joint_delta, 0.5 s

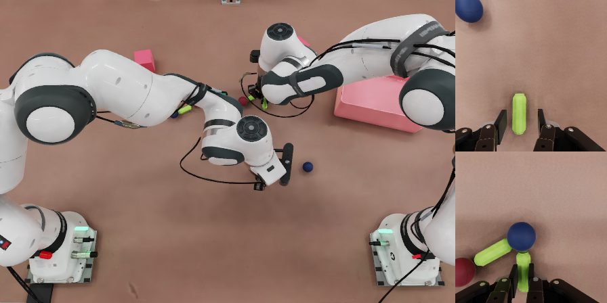R joints 29 37 11 -108 -9 143 44, 484 -118 25, -1 0 -100, 5 -100 0, 17. L joints -35 45 -39 -110 38 149 5, 186 -103 29, -6 -19 -98, -98 18 3, 42. Camera -107 9 1032, 36 1 -93, 1 -100 0

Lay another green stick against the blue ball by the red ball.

R501506499505499500500518 L482504522503517518492499
